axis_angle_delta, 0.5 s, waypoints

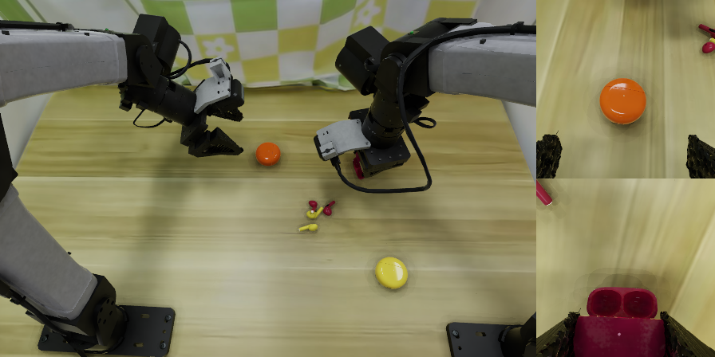R 291 -99 54, 5 2 -100, 96 26 5, 49. L 325 134 84, 4 -73 -68, -99 -9 5, 78. Camera -32 43 560, 49 5 -87, 5 -100 -3

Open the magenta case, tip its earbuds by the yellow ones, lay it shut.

right position: -1.2 -3.6 -3.4; rotation: 0.74 0.57 0.34 12.2; gripper: 0.7
left position: 0.2 -0.2 -2.4; rotation: 0.81 -0.33 -0.49 3.8; gripper: 7.8
